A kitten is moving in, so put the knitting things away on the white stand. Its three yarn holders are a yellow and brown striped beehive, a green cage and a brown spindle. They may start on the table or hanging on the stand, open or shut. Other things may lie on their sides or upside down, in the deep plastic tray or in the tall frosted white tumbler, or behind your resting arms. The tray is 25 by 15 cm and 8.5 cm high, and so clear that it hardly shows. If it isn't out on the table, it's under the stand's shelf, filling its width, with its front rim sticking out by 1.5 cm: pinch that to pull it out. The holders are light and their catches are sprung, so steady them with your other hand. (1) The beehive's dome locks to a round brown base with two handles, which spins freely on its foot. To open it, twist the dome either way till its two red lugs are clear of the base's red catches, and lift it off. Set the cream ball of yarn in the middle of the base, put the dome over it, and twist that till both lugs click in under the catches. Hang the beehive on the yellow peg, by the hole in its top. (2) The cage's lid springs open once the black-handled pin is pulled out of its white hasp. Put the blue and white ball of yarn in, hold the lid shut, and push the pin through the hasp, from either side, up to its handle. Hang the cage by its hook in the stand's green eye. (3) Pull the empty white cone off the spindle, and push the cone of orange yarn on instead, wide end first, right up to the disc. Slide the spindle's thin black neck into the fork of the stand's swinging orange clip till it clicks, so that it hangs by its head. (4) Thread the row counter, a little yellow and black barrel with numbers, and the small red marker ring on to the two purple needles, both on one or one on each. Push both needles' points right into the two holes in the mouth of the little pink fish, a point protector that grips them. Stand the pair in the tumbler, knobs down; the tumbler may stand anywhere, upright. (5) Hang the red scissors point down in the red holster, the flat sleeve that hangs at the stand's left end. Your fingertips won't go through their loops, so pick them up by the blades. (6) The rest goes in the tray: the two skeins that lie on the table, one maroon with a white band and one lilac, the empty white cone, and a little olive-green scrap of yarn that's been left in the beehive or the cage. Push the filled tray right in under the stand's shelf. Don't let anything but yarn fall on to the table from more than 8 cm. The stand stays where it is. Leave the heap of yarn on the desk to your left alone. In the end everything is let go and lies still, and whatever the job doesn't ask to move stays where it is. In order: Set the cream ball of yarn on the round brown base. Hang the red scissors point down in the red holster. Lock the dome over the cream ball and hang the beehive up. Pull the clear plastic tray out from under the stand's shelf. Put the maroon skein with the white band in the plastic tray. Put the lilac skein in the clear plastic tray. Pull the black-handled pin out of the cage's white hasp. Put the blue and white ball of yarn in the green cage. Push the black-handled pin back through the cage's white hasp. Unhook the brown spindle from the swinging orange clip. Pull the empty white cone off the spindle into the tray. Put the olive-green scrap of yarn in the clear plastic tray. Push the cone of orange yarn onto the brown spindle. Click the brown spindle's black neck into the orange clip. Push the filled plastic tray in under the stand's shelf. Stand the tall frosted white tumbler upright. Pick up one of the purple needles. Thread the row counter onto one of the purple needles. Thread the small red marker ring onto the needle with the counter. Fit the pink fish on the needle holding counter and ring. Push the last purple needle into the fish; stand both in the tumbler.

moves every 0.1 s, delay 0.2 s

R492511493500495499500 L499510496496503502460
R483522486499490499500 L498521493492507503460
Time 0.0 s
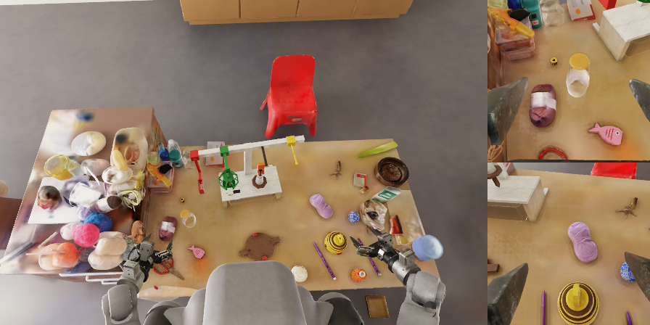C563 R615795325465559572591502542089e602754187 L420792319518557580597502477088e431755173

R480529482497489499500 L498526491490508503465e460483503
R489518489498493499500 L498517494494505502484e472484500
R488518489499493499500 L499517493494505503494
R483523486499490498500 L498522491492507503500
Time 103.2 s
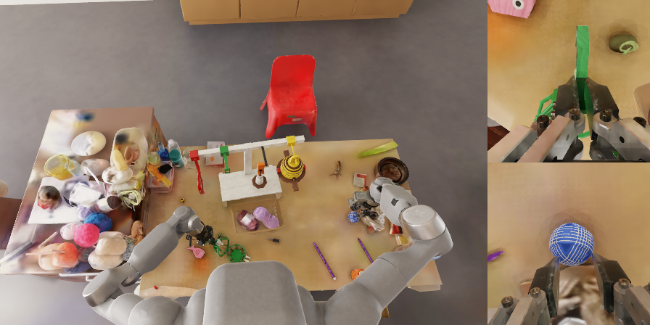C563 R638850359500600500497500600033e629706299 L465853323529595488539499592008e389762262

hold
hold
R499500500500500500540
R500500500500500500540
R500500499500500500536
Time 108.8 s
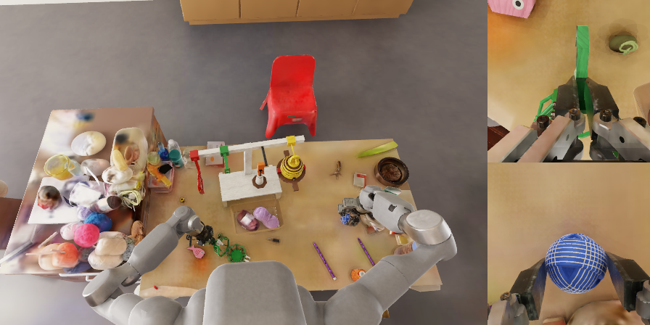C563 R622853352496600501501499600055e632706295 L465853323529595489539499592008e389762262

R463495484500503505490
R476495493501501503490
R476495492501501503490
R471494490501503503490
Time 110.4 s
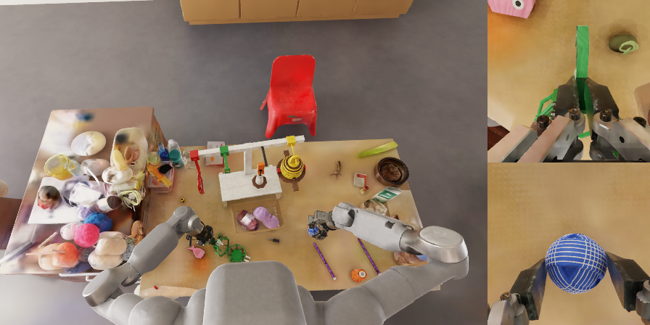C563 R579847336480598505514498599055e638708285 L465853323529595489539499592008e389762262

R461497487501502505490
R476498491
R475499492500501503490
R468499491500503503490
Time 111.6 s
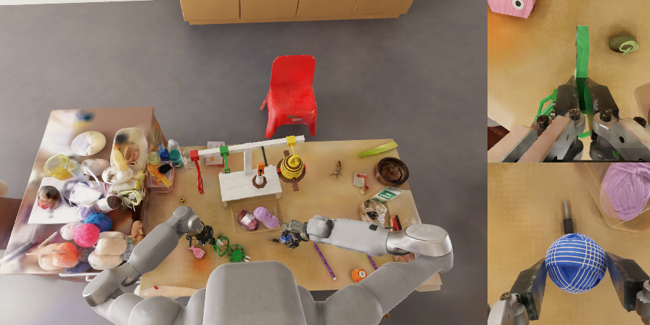C563 R546845327469595510524498597055e634716291 L465853323529595489539499592008e389762262

R460498486500501504490
R475499489
R474498491500501503490
R469499491501503504490e487507515
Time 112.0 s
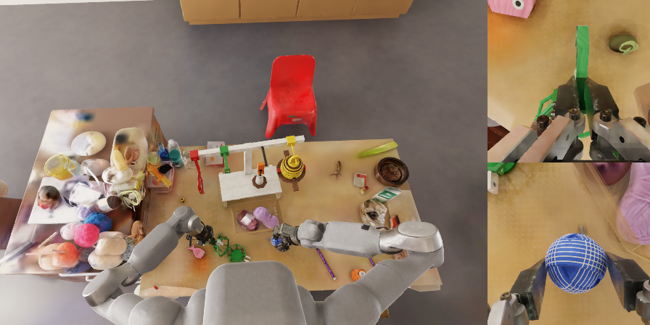C563 R535845324466593512527498596055e630720295 L465853323529595489539499592008e389762262

R461498486500501504490e483510519
R476499489
R475499491500501503490
R469499491500503503490
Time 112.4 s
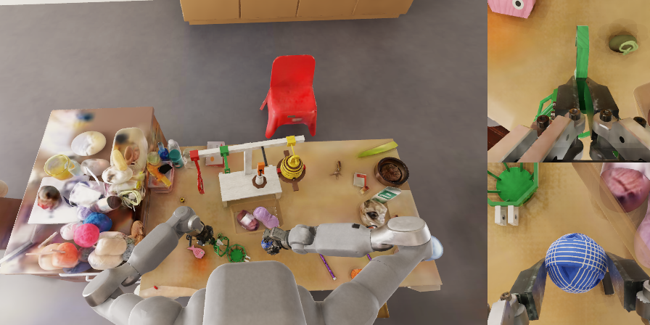C563 R523845321463592514530498595055e626724300 L465853323529595489539499592008e389762262

R461498486500502504490e479513518
R474498491500500503490e483503516
R476499490500500503490
R470499491501502503490
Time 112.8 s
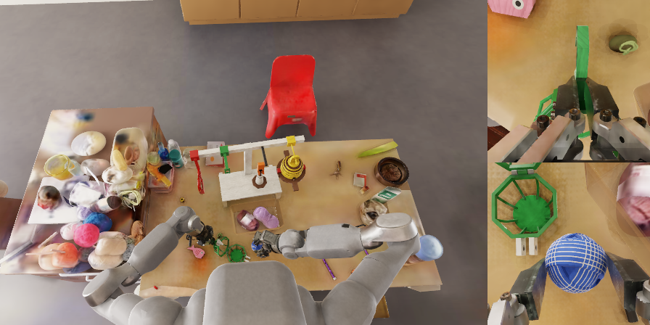C563 R512844318460590515534499594055e620729304 L465853323529595489539499592008e389762262

R462499486500502504490
R474498489500501503490e481507513
R475503491500501503490e479507513
R471508491500501502490
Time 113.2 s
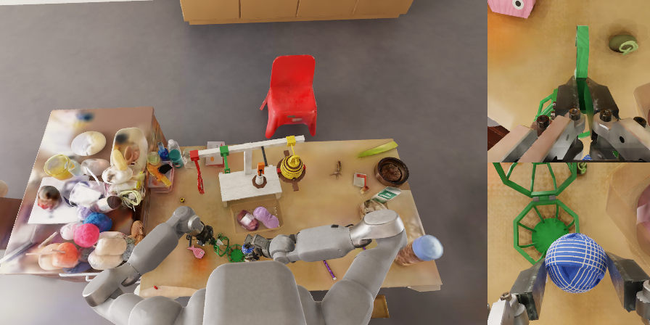C563 R501844315457588518537499593055e613734308 L465853323529595489539499592008e389762262

R469511488500501503490
R480506493
R492512497
R496517501e489505504
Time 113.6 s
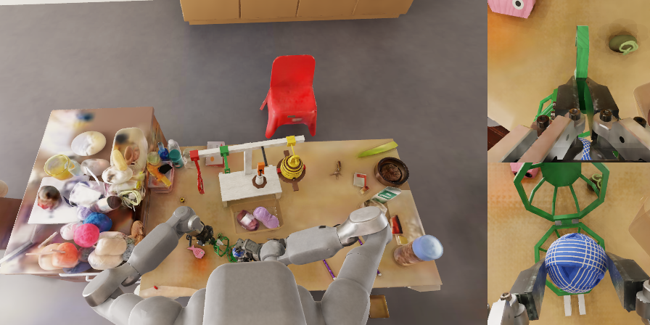C563 R491847312454587519538500592055e606739312 L465853323529595489539499592008e389762262

R498518499e489505504
R500516498
R500512499
R499510498
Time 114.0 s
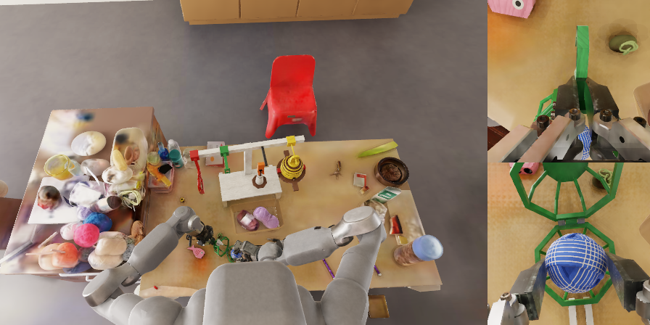C563 R490853313454587520539500592055e603741313 L465853323529595489539499592008e389762262

R499508499
R499508499
R499508499
R499507498
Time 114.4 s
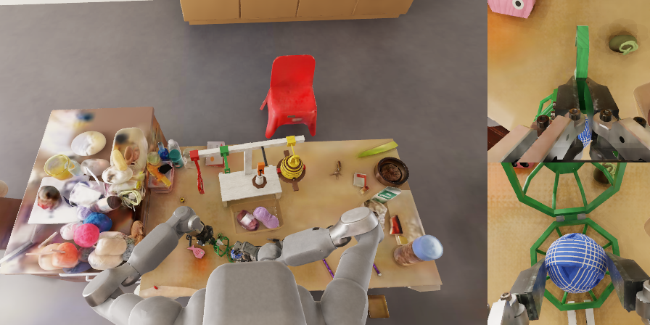C563 R490856313454587519539500592055e601743312 L465853323529595489539499592008e389762262

R499506498
R499504499
R499502499
hold
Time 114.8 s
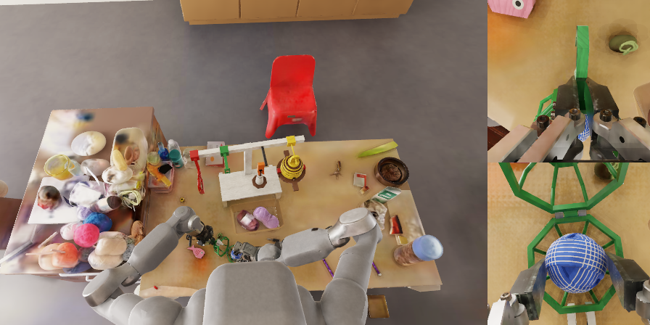C563 R490858312454587519539500592055e601744312 L465853323529595489539499592008e389762262

hold
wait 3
R500501499500500500514
R500501500500501500508
hold
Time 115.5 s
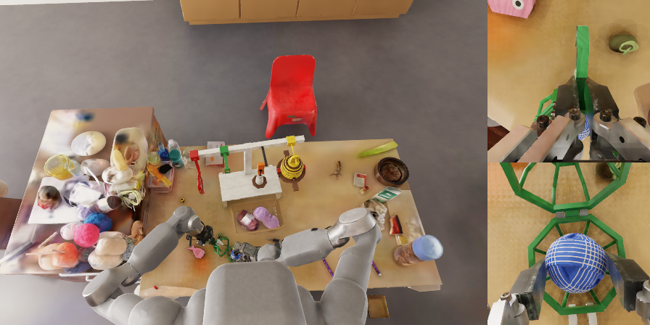C563 R490858312454587519539500592057e600744312 L465853323529595489539499592008e389762262

hold
hold
hold
R509477497
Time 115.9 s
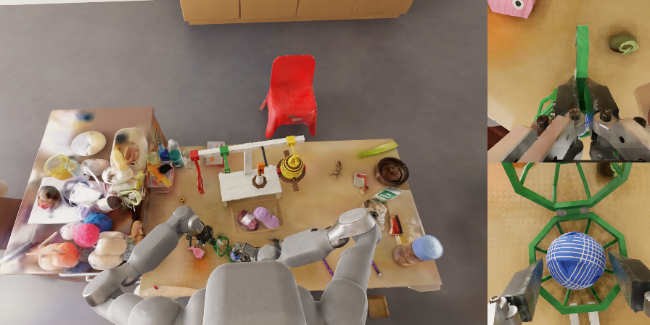C563 R490859312455587519539500592063e602743312 L465853323529595489539499592008e389762262

R518455493
R526458501500500502500
R529473509501501504500
R535483513501503503500
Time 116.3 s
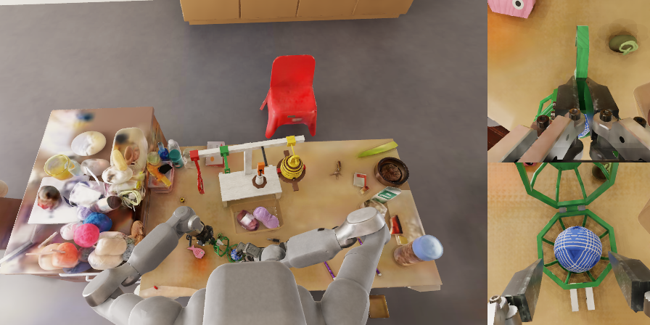C563 R495846310453586519539501592063e609737310 L465853323529595489539499592008e389762262

R523491506
R523496509501500502500e523489482
R528498511502499504500
R539501516501501503500
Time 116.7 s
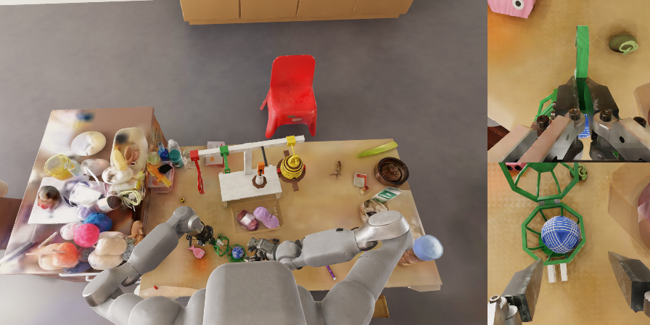C563 R505842314449584521539501592063e620729303 L465853323529595489539499592008e389762262

R529502511
R528506513502500501500
R529510513502498503500e517494480
R539516515501498501500e517495477
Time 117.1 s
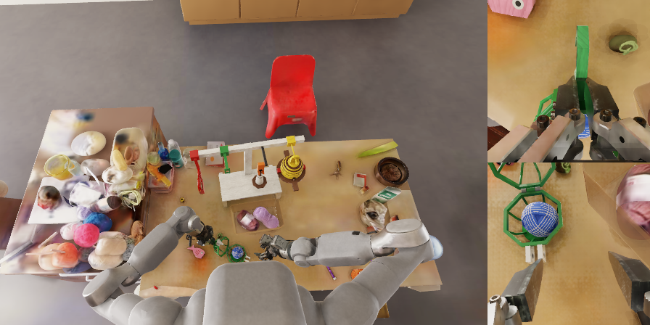C563 R515842318445580522538501592063e629724295 L465853323529595489539499592008e389762262

R528511512
R524513512501499501500
R525517511501496502500
R534524513501496500500
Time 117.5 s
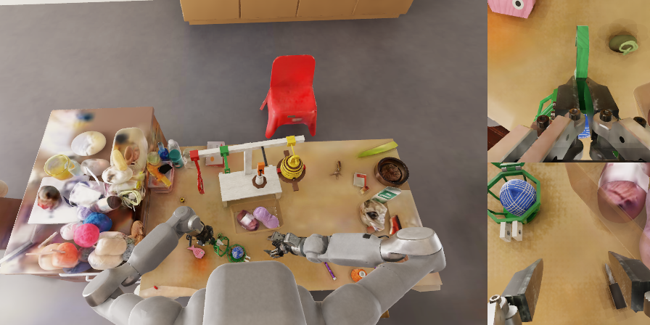C563 R525846322441578521535501594063e633723290 L465853323529595489539499592008e389762262

R526519509
R521517507500498500500
R516515504500496501500
R517515505500497499500e500506497
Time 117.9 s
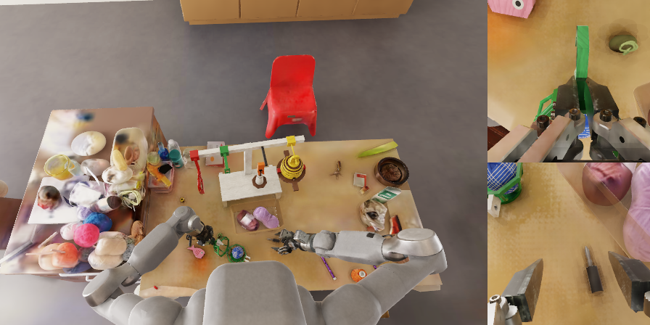C563 R536854327439577518529501596063e633723289 L465853323529595489539499592008e389762262

R513512503e500506497
R510508504500499500500
R508507503
R506506503501499500500
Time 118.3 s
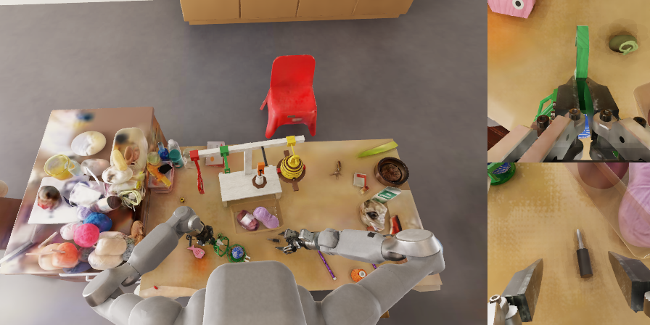C563 R540858328438577516527501596063e633725289 L465853323529595489539499592008e389762262

R505505501
R505505500500498500500
R505505500
R505505501
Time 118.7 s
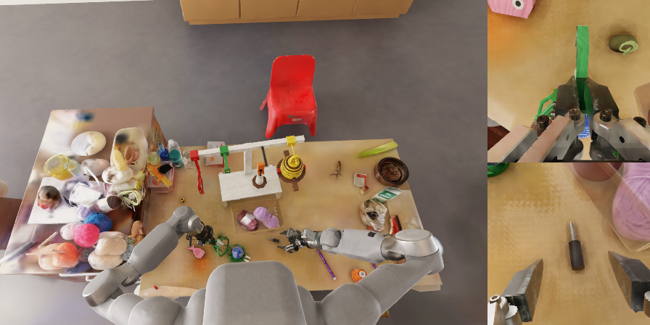C563 R542860329438577516525500597063e632726289 L465853323529595489539499592008e389762262

R504504499
R502502498
R501501498
R501501498
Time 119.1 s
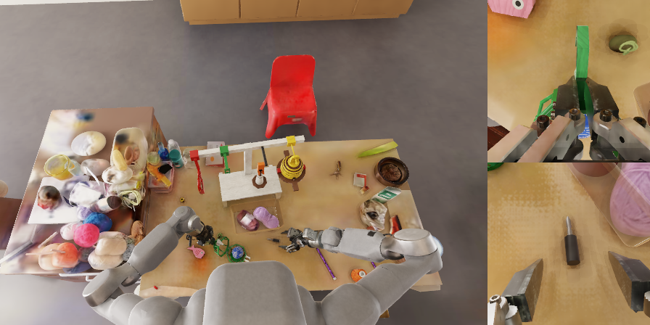C563 R543861329438577516525500597063e632726290 L465853323529595489539499592008e389762262

R501501498
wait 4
R496505500500499500471
R493509501500499500471
R492509501500499500479
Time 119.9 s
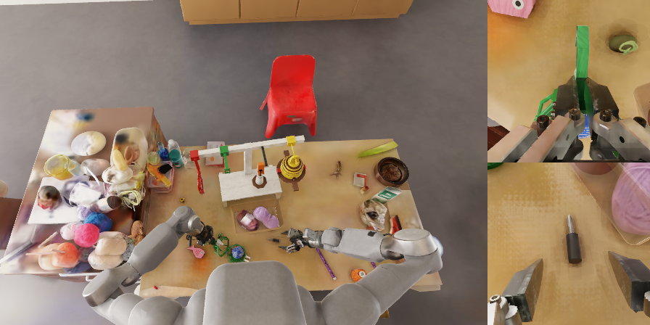C563 R543862329438577515524500597055e631727290 L465853323529595489539499592008e389762262

R494507502500500500494
R495505502
R495504502
R495504503
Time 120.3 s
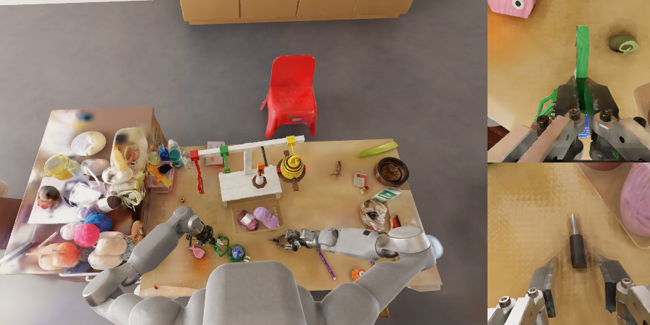C563 R541865329438577514523500597035e629729292 L465853323529595489539499592008e389762262

R497502503
R497501503
R496502503
R496502503
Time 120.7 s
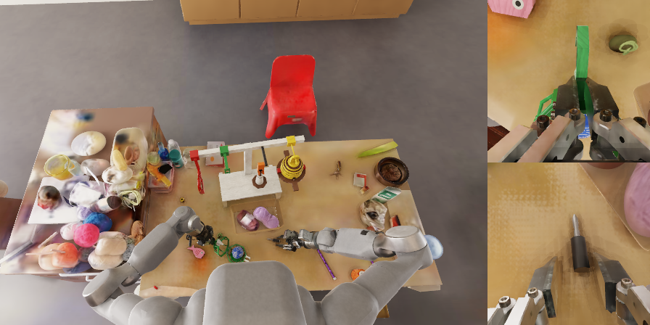C563 R540866329438577514523500597035e628731293 L465853323529595489539499592008e389762262

R498500503
R499500503
R499500502
R499500502
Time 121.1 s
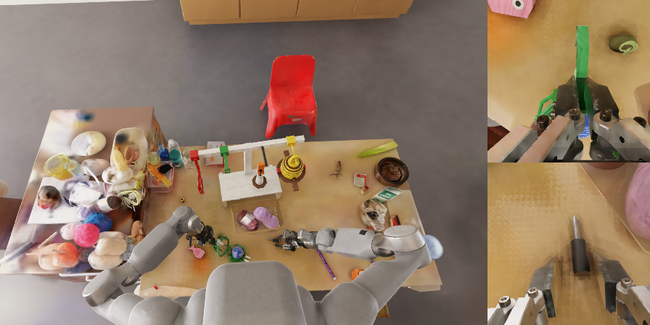C563 R539867329438577515523500597035e628731294 L465853323529595489539499592008e389762262

R500500502
R500500502
R500500502
R500500502
R500500502
hold
R500500501500500500465
R500500501500499500465
R499499500500499500477
R499499500500500500488
R499499500500500500488
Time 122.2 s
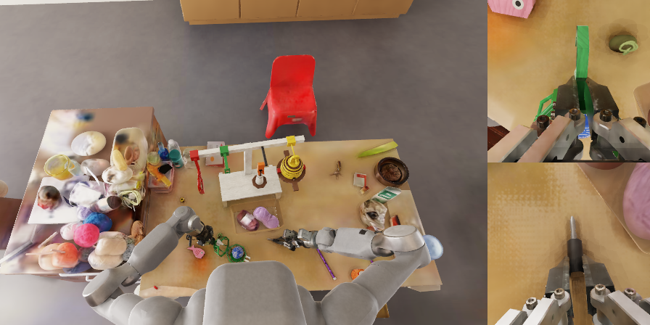C563 R539867329438577514523500597013e628731294 L465853323529595489539499592008e389762262

R499499500500500500488
hold
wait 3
L498497506502506504493
L496495511504513509493
